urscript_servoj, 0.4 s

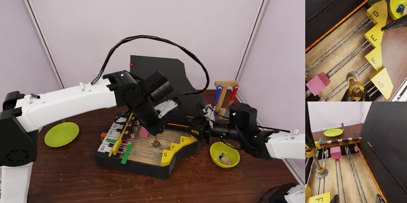R joints 30 69 25 27 -30 -8, 265 -151 170, 46 85 -26, 88 -48 -1, 45. L joints -64 117 117 -64 -4 -8, 226 -35 194, 25 -36 -90, -82 -58 1, 17. Camera -163 -8 630, 78 -1 -62, -2 -100 -1
servoj([0.5259, 1.2125, 0.4417, 0.4745, -0.5298, -0.1442]) # right
rq_move(134) # right
servoj([-1.1247, 2.0387, 2.0486, -1.1234, -0.0730, -0.1476]) # left
rq_move(209) # left

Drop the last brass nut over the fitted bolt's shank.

rq_move(133) # right
servoj([-1.1031, 2.0675, 2.1044, -1.2276, -0.0603, -0.1385]) # left
rq_move(255) # left
